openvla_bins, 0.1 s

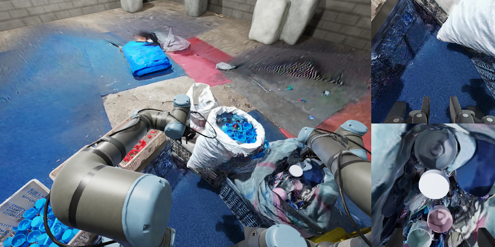R 690 226 894, -2 67 74, 88 36 -31, 87. L -10 104 929, 3 64 77, 100 -5 1, 28. Camera 1606, 1 -67 -74

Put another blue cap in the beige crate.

128 128 128 128 128 128 255 150 125 131 128 132 133 82
